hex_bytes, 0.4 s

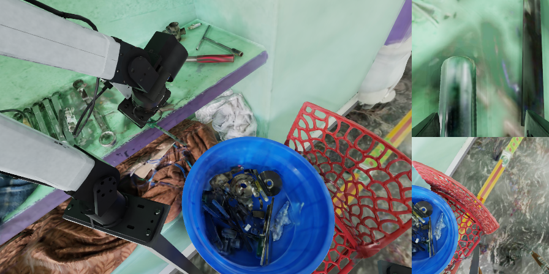R 413 104 244, 13 88 46, 95 2 -31, 98. L -215 364 412, -43 71 55, 64 -20 75, 58. Camera 410, -12 77 62, 99 15 0

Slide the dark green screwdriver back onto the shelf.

8008008008008008000007957E886F800800800661
